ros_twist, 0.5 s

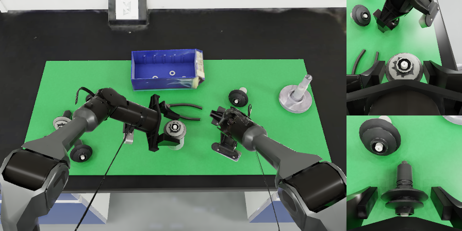R 430 -193 33, 44 -24 -87, -49 -87 0, 81. L 386 1 94, 1 -77 -64, -100 -1 -1, 65. Camera -2 -5 849, 50 1 -87, 0 -100 -1

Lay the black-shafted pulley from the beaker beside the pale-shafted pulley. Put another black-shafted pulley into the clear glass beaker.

right_twist: {linear: {x: 0.003, y: 0.002, z: 0.001}, angular: {x: 0.01, y: -0.01, z: 0.00}}
right_gripper: {position: 0.082}
left_twist: {linear: {x: 0.001, y: 0.001, z: 0.000}, angular: {x: -0.01, y: 0.00, z: 0.01}}
left_gripper: {position: 0.082}
